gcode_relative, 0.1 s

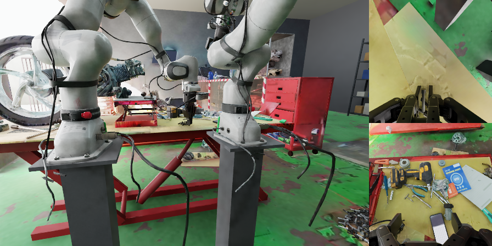R 349 -352 384, 46 1 -89, -1 -100 -2, 90. L 264 -166 18, 1 0 -100, -73 68 0, 17. Camera -685 87 233, 95 -22 -22, -23 -97 0

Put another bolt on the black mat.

T2 G91 G1 X-0.2 Y0.5 Z-0.3 A0.0 B0.0 C0.0 S17.7
